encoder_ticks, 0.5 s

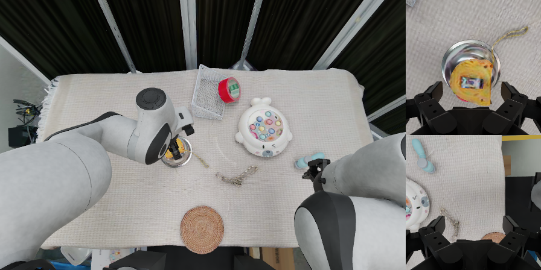R joints 0 -39 0 -154 0 113 45, 326 -250 289, -4 0 -100, -100 0 4, 85. L joints 1 11 -12 -137 3 148 0, 490 146 95, -1 -1 -100, -86 -51 1, 85. Camera 249 5 859, 35 4 -93, 9 -100 -1
2048,1599,2049,292,2049,3334,2558,85,2055,2176,1915,489,2087,3727,2051,85

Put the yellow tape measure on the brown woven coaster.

2048,1599,2049,292,2049,3334,2558,85,2045,2221,1926,491,2117,3772,2032,45
